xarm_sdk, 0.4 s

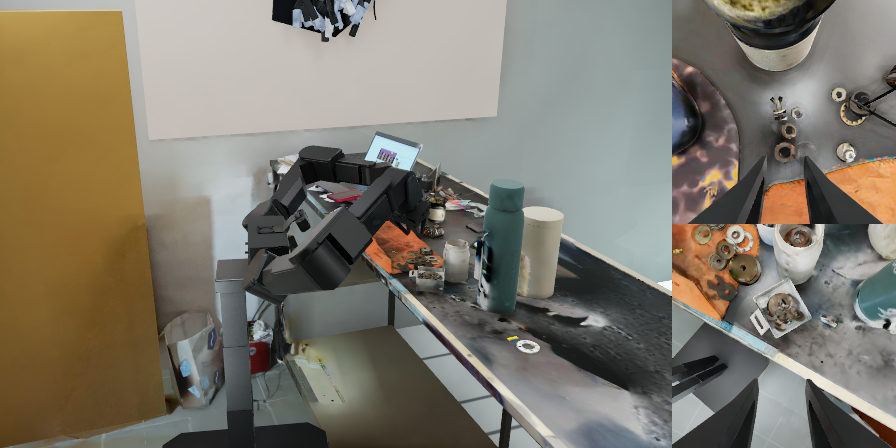R 476 -267 183, 32 28 -90, 65 -76 -1, 36. L 599 297 36, 44 0 -90, 1 -100 0, 29. Base. Camera 78 -1732 756, 12 93 -34, 99 -13 0
right.set_servo_cartesian([476.2, -266.8, 183.2, -179.6, -25.2, 40.6])
right.set_gripper_position(310)
left.set_servo_cartesian([599.4, 297.4, 36.0, -179.9, -26.1, 0.4])
left.set_gripper_position(244)
base.move(0.0, 0.0, 0.0)

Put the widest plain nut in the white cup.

right.set_servo_cartesian([465.1, -273.5, 177.8, -179.8, -25.9, 42.5])
right.set_gripper_position(307)
left.set_servo_cartesian([599.5, 297.6, 35.3, -179.9, -25.9, 0.4])
left.set_gripper_position(247)
